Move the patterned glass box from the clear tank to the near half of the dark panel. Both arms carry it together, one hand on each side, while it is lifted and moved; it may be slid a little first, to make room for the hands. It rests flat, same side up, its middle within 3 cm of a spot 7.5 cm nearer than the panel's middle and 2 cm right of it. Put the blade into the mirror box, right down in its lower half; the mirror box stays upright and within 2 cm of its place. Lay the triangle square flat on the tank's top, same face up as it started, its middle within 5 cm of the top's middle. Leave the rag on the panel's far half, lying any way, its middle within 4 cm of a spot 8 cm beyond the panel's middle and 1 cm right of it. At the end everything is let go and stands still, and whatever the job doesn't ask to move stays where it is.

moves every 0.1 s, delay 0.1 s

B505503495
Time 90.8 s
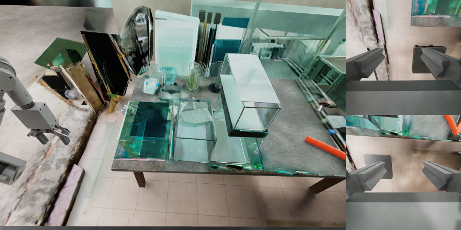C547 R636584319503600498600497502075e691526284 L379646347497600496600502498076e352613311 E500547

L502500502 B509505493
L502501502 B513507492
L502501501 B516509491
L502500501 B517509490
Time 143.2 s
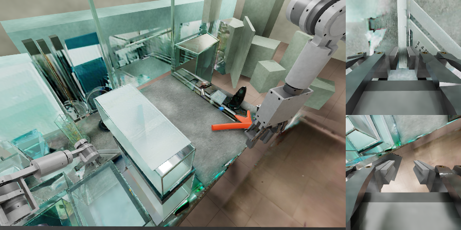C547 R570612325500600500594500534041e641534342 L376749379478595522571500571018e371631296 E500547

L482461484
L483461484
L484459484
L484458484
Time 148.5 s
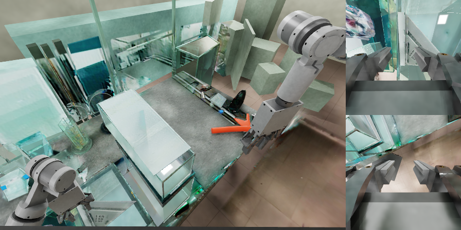C546 R566619324500600500594500534041e638537341 L407689292494599491574510566050e398638237 E500547

hold
hold
hold
hold
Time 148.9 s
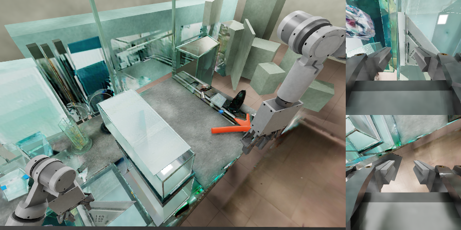C546 R566619324500600499594500534041e638537341 L407689292494599491574510566050e398638237 E500547

hold
hold
hold
hold
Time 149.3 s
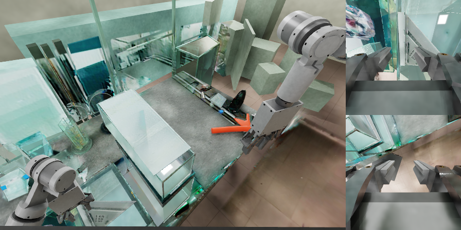C546 R566619324500600499594500534041e638537341 L407689292494599491574510566050e398638237 E500547

done
